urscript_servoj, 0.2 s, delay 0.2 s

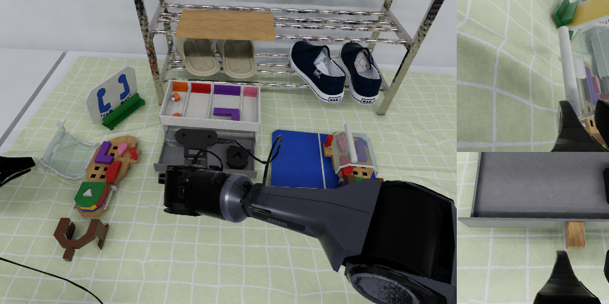R joints 62 125 -92 -46 51 90, 336 79 67, 61 1 -79, 0 -100 -1, 32. L joints 56 120 -60 -74 71 87, 347 467 59, 73 -52 -44, -3 -66 75, 24. Camera -20 18 579, 64 1 -77, 5 -100 2
servoj([1.0863, 2.1807, -1.6117, -0.8044, 0.8885, 1.5682]) # right
rq_move(174) # right
servoj([0.9711, 2.0939, -1.0434, -1.2956, 1.2393, 1.5213]) # left
rq_move(194) # left

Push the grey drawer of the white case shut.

servoj([1.0606, 2.2345, -1.6270, -0.8283, 0.8506, 1.5896]) # right
servoj([0.9208, 2.1088, -1.0363, -1.3456, 1.2001, 1.5506]) # left
rq_move(197) # left
